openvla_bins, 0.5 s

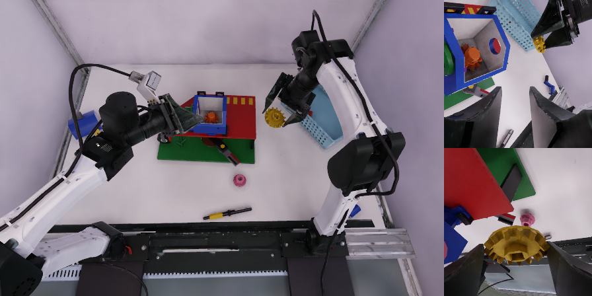R 166 -99 754, -24 32 92, 84 55 3, 69. L -74 -80 666, 74 -46 49, 58 5 -82, 28. Camera 837, 1 -47 -88

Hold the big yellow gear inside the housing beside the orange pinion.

78 104 94 151 110 170 86 160 116 79 164 123 101 85
